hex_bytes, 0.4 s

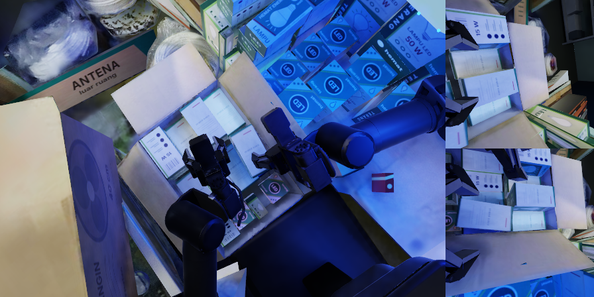R 122 966 94, -29 91 28, 81 9 57, 82. L -53 1000 97, -28 74 61, 91 0 42, 72. Camera 1175, 0 100 9, 100 0 0

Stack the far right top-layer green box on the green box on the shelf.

762716AB164E7777EA3CF7574598109577AA66736D
